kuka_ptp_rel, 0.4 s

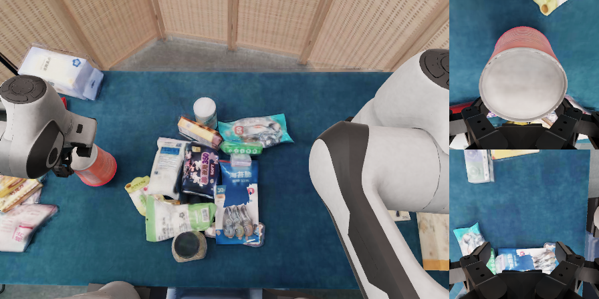R joints 1 -40 -1 -152 -1 114 45, 341 -254 309, 2 0 -100, -100 0 -2, 85. L joints 12 -10 8 -156 24 146 40, 375 404 143, -2 21 -98, -100 -6 1, 81. Camera 125 -32 883, 38 3 -92, 8 -100 0

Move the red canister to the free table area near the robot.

L: PTP_REL {A1 1.46, A2 -0.02, A3 0.59, A4 -3.30, A5 2.55, A6 3.38, A7 -0.94}
L: GRIP(41.6)
